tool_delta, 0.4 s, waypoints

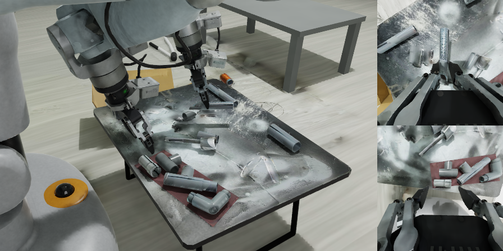R -101 476 665, 25 95 18, 58 0 -81, 71. L 50 499 884, 26 97 4, 3 3 -100, 21. Camera 823, 0 54 84, 100 0 0

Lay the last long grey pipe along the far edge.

R500500500500500500501 L562485518494504548484
